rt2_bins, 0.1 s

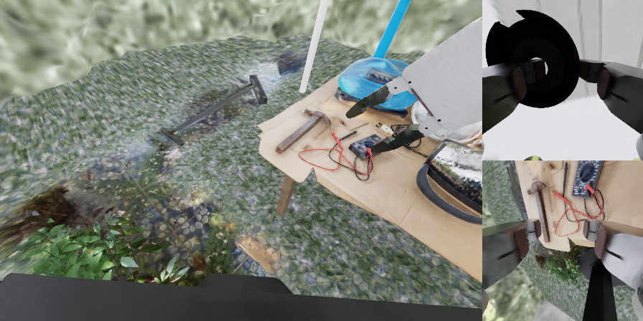R 519 -312 863, 35 30 -89, -68 -57 -46, 101. L -240 954 1344, -7 3 100, 86 -50 7, 62. Base. Head 4 50. Camera 62 2 1249, 64 4 -77, 7 -100 0

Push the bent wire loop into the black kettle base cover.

0 128 128 128 128 128 128 1 128 128 128 128 128 128 102 128 128 128 128 128
